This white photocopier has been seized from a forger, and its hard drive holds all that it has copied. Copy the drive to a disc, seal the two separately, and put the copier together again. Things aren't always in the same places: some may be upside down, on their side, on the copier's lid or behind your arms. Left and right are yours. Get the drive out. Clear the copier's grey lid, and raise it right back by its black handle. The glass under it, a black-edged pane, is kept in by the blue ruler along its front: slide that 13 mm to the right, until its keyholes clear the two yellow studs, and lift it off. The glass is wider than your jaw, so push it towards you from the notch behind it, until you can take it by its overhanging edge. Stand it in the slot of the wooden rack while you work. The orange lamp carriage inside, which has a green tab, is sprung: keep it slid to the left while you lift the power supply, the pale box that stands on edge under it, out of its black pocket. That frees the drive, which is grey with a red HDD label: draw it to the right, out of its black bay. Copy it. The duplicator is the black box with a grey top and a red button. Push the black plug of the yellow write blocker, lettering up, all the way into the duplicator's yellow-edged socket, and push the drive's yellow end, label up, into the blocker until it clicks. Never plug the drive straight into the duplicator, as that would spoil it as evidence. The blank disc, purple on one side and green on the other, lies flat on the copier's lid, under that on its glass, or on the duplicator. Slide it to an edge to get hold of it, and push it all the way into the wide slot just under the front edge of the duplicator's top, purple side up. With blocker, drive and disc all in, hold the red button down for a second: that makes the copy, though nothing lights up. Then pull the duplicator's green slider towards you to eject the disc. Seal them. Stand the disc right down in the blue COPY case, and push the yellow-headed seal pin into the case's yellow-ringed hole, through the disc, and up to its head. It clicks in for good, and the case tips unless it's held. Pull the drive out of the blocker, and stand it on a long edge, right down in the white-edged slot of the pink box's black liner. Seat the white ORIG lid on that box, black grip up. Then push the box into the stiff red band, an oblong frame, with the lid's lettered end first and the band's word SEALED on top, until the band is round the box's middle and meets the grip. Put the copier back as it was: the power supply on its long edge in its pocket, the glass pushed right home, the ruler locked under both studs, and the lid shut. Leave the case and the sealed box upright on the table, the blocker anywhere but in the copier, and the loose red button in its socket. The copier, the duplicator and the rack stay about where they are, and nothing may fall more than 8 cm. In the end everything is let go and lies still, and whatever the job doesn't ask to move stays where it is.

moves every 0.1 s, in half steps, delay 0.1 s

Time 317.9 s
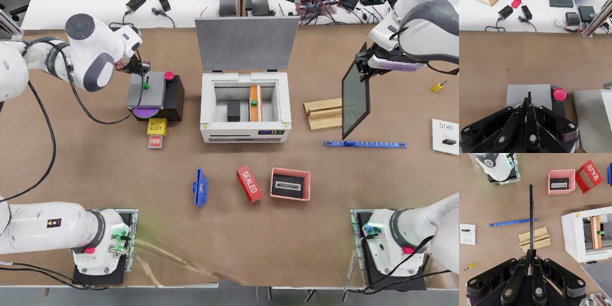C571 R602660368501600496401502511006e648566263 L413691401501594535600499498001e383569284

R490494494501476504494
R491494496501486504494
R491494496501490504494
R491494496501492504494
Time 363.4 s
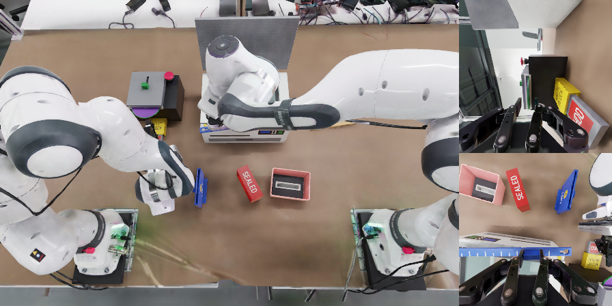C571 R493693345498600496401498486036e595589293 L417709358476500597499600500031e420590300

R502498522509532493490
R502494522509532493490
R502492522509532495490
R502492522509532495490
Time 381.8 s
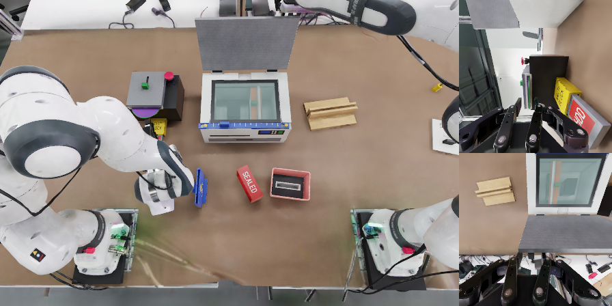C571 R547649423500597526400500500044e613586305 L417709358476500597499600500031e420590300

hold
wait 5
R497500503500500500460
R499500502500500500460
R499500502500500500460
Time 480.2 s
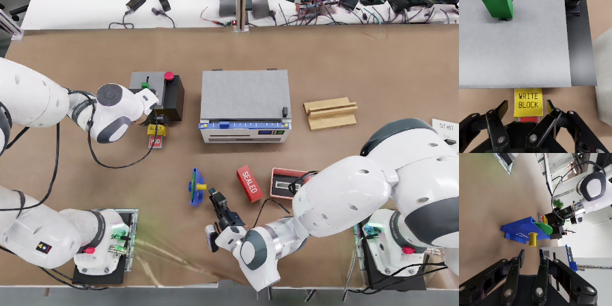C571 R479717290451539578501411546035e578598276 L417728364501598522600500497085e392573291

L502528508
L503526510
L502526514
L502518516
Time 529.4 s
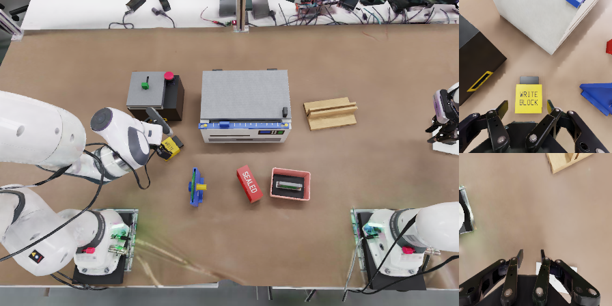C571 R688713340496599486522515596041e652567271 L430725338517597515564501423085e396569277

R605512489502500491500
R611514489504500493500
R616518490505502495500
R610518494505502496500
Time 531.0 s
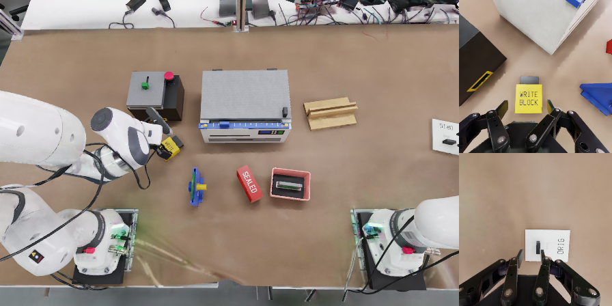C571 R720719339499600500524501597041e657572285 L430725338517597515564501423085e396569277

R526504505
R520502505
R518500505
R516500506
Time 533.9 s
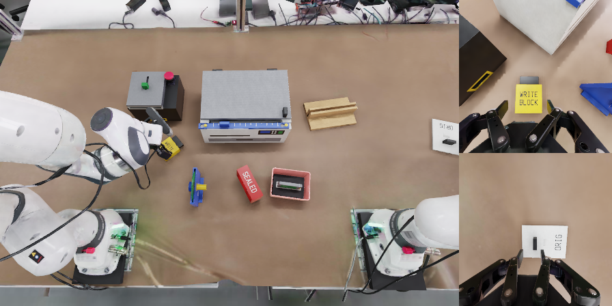C571 R724720341500600499524501597041e657573288 L430725338517597515564501423085e396569277

R489500513
R492502509
R492502509
R492502509
R494502508
R494502508
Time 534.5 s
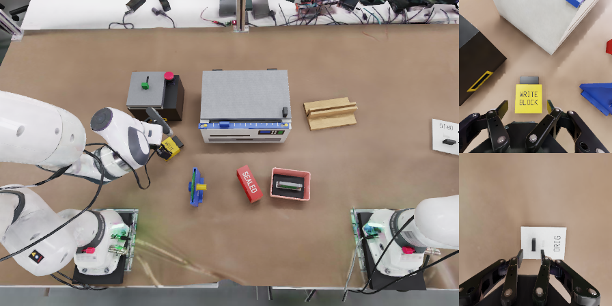C571 R723719342500600500524500597041e657573288 L430725338517597515564501423085e396569277

R495502505
hold
hold
hold
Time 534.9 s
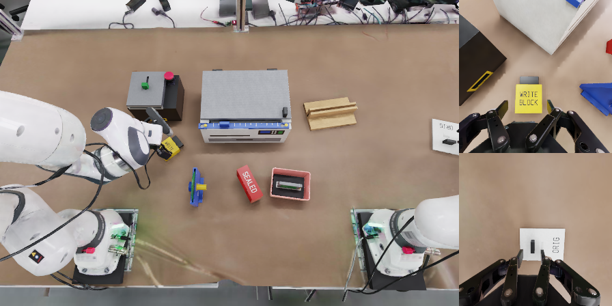C571 R722719343500600500525500597041e657573288 L430725338517597515564501423085e396569277

R503502497
R503502495
R501502496
R501502496
R501502496
R501502496
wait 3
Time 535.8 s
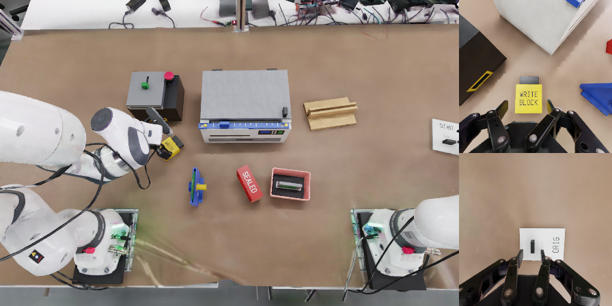C571 R722720343500600500525500597041e657573289 L430725338517597515564501423085e396569277

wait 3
R502518499
R502536499
R502536499
R504546499
R508550500
R508550500
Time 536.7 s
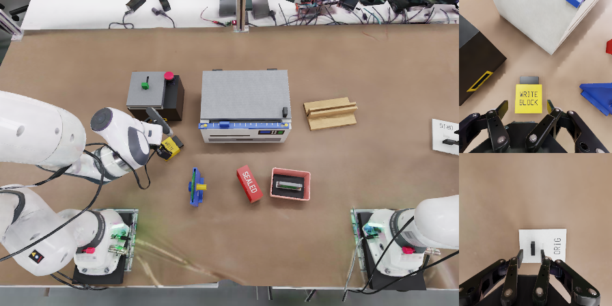C571 R721723342500600501527499596041e657574291 L430725338517597515564501423085e396569277

R510546499
R511536501
R511532503
R512530505
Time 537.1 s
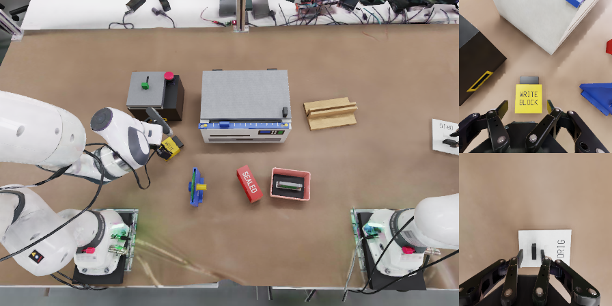C571 R721727342501600500527499596041e658576294 L430725338517597515564501423085e396569277

R512530507
R512532507
R512530507
R513524509
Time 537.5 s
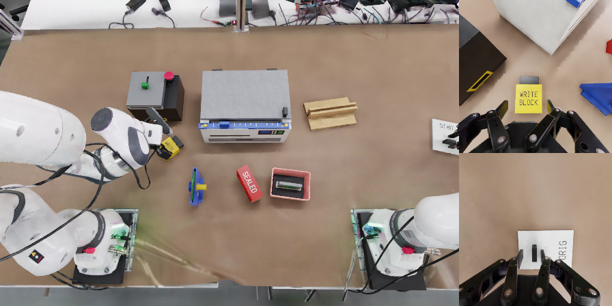C571 R721730341501600501527499596041e658577296 L430725338517597515564501423085e396569277

R513520509
R511516509
R511514509
R510514507
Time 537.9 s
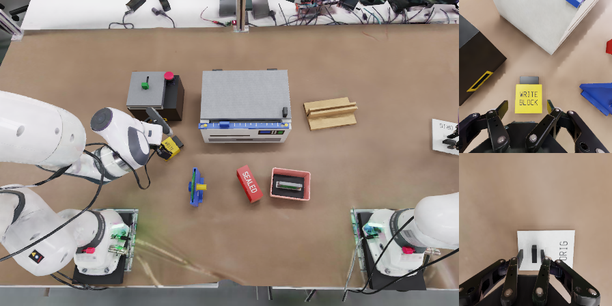C571 R721730342501600500527499596041e659578297 L430725338517597515564501423085e396569277

R510514506
R507512504
R505508503
hold
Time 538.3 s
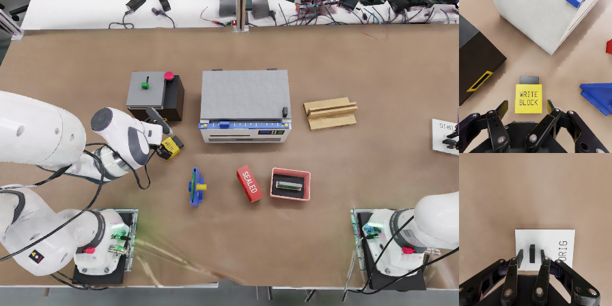C571 R723732342501600500525500597041e660579299 L430725338517597515564501423085e396569277

hold
R496496499
R496494499
R496494499
R496494499
R496494499
R496494499
R496494499
R496494499
R496494499
R496494499
R496494499
R497496497
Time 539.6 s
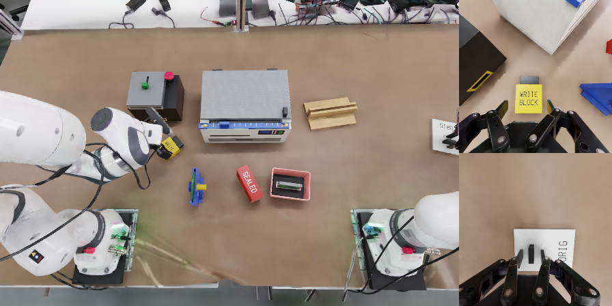C571 R723733343501600500525500597041e660580300 L430725338517597515564501423085e396569277

R497498497
R498500494
R498500494
R499500496
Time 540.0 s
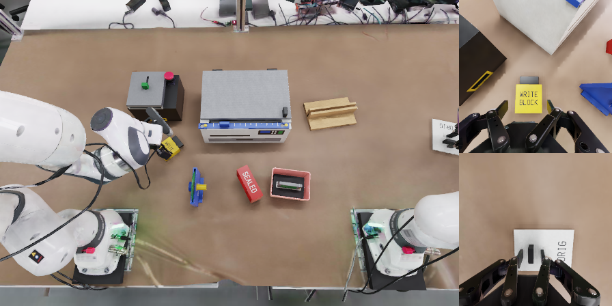C571 R723732343500600500525500597041e660579299 L430725338517597515564501423085e396569277

R499500498499500498460
R499500498501500498460
R500500500501500498460
R502500501501500498476
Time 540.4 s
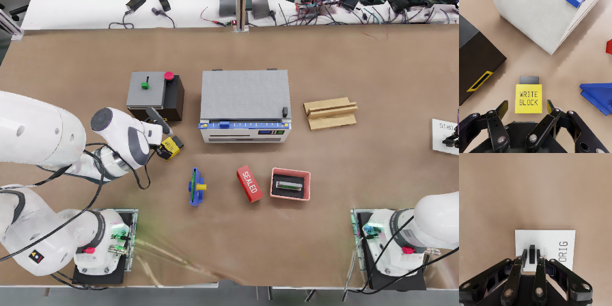C571 R722732342500600500525500597018e660579299 L430725338517597515564501423085e396569277

R502500501499500498487
R503500503499500498487
R503500503499500498487
hold
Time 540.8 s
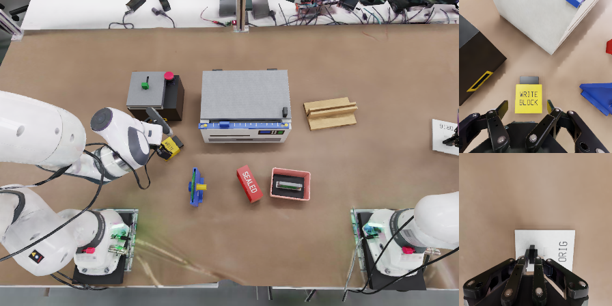C571 R722732342500600500525500597012e660579299 L430725338517597515564501423085e396569277

hold
hold
hold
hold
hold
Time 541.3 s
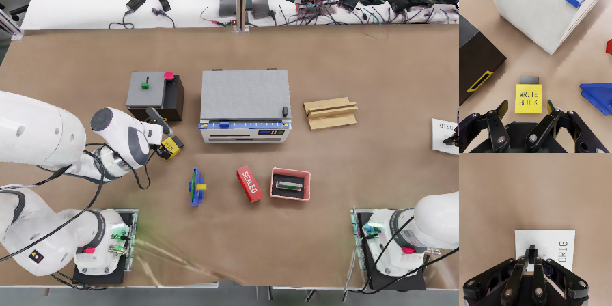C571 R722732343501600500525499597012e660579299 L430725338517597515564501423085e396569277

hold
hold
R502480499
R500458500
R498432501
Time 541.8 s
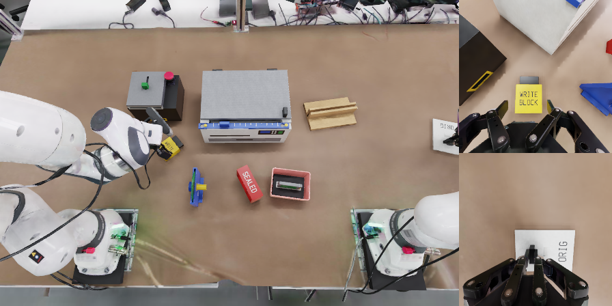C571 R723732342502600500525500597012e659578298 L430725338517597515564501423085e396569277

R492410502
R480408502501504504490
R469414501501506504490
R442432500497514503490
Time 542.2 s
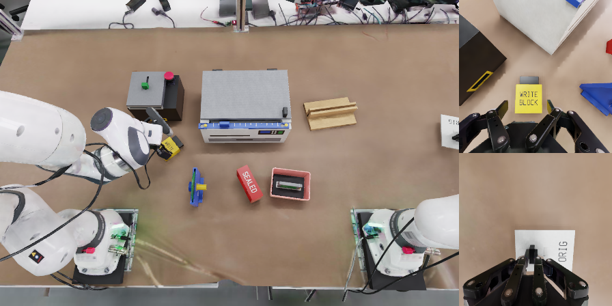C571 R724722343503600498526501597012e657574292 L430725338517597515564501423085e396569277

R421450500492520500490
R402464501487526499490
R394470501487526498490
R396472499487526498490
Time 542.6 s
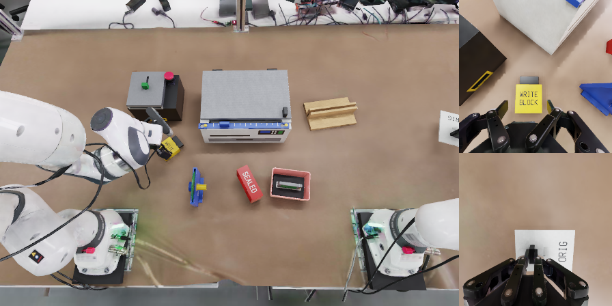C571 R714715344504600493536505593012e654570282 L430725338517597515564501423085e396569277

R429476497493518498490
R430476495493518498490
R427476492493520498490
R412476492491522496490
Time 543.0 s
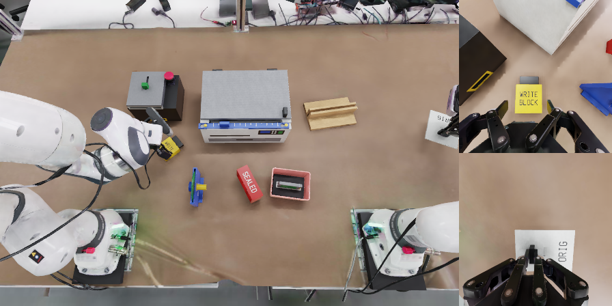C571 R701713344504599488546509588012e652568277 L430725338517597515564501423085e396569277

R426478496495516497490
R422478495495516495490
R421478491495516495490
R411476488492518494490
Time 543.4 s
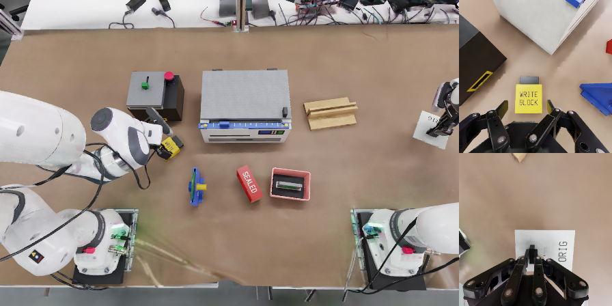C571 R689712344505599483555511583012e651567273 L430725338517597515564501423085e396569277

R428478489495514495490
R428478487495514495490
R425478486496516495490
R416478482494518493490
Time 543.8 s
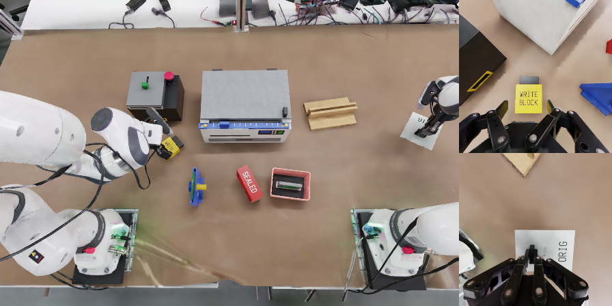C571 R677711342505598480562513577012e650567270 L430725338517597515564501423085e396569277

R432480486496514495490
R427480483496514495490
R424480480496516495490
R412478477496518495490
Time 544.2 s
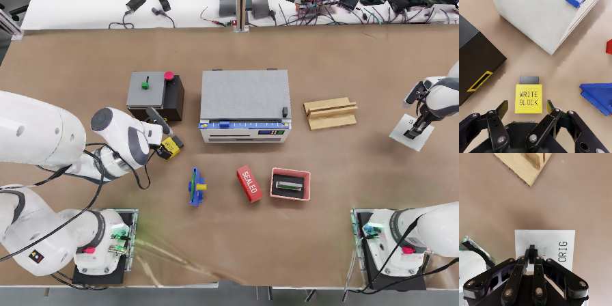C571 R666710341506597477569513572012e649566267 L430725338517597515564501423085e396569277

R426480482499514496490
R421480479499514498490
R418480475499516498490
R406478471498520499490
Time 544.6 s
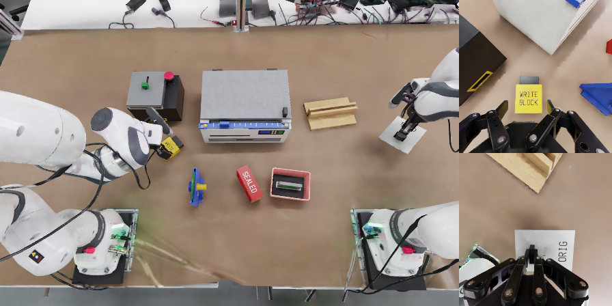C571 R655709338508597476574511567012e648566264 L430725338517597515564501423085e396569277

R420480475498516501490
R418480474498516501490
R415480470500518500490
R407480464499520498490
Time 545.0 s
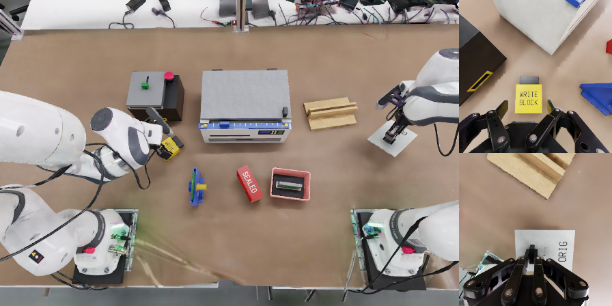C571 R644708335508596474578510561012e647566262 L430725338517597515564501423085e396569277

R423480470500516500490
R420480467500514500490
R419478463500516500490
R409478457500518500490
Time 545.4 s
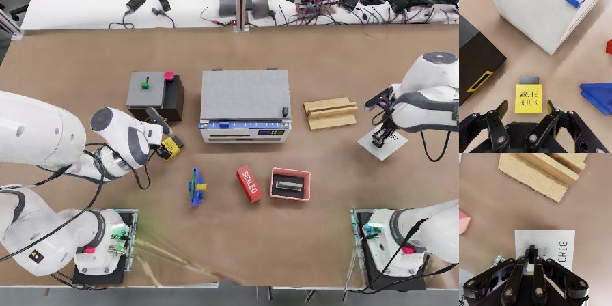C571 R632707331508596474583508555012e646565259 L430725338517597515564501423085e396569277

R426478465500516500490
R424478461502516499490
R422478460502516499490
R412478454502518499490
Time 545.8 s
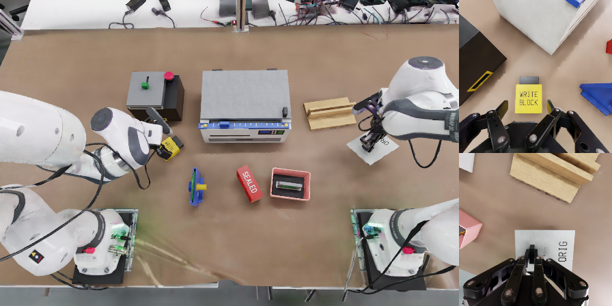C571 R621706327508596474587506549012e646565256 L430725338517597515564501423085e396569277

R426480461502514499490
R425480457502514499490
R424480453502516499490
R415478449504520499490
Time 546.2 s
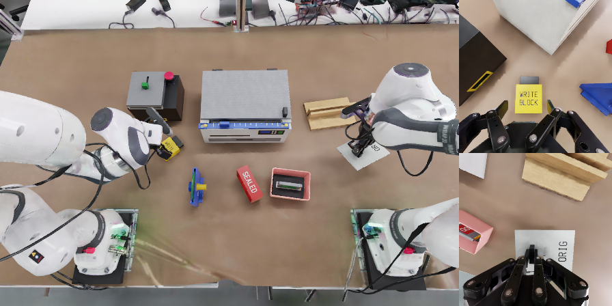C571 R611705322508597475590504544012e645566253 L430725338517597515564501423085e396569277

R432480457502516499490
R429480456504516501490
R426480452504516501490
R416480447504518501490
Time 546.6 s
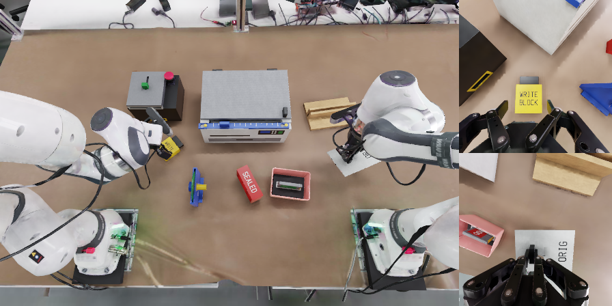C571 R600704316508597476593501537012e645566251 L430725338517597515564501423085e396569277

R432482457504514501490
R429484456506516500490
R425484455507518502490
R415484451509520502490
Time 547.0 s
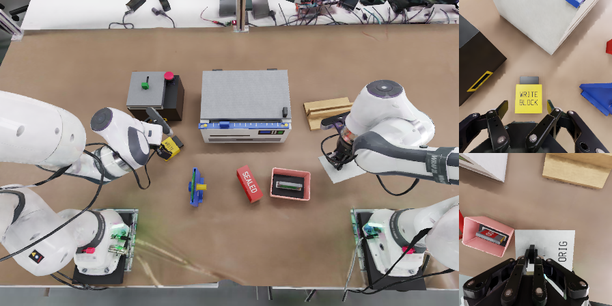C571 R590702309508597478595499530012e645566249 L430725338517597515564501423085e396569277

R430486460507514502490
R428486458507516502490
R421484456507518502490e489504476
R412484452509520504490e485502477
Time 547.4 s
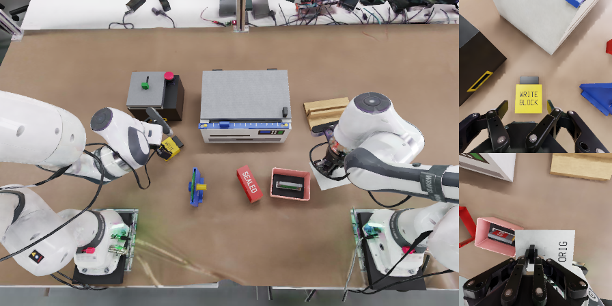C571 R581702303507598481597497522012e645566247 L430725338517597515564501423085e396569277

R424484461507516502490
R423486462509518502490
R416488461509520504490
R407490458509522504490
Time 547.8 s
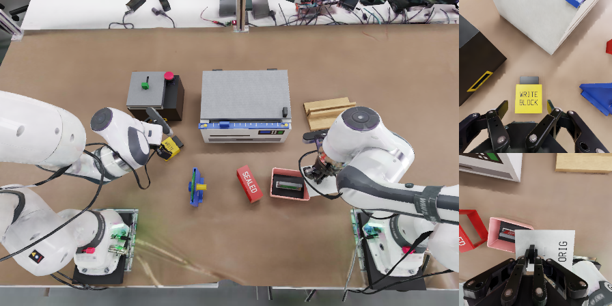C571 R571701297506599487599496514012e643566245 L430725338517597515564501423085e396569277

R400496454509524504490
R400502456507524504490
R406508460505520503490
R416514468502518501490
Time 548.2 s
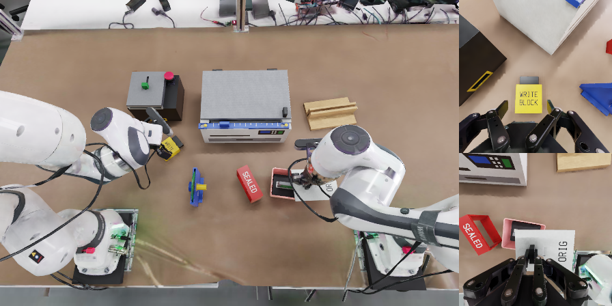C571 R560700292504600495600497502012e641567243 L430725338517597515564501423085e396569277

R425516478501516502490
R436516487500514500490
R446516494500512500490
R456512498500508500490
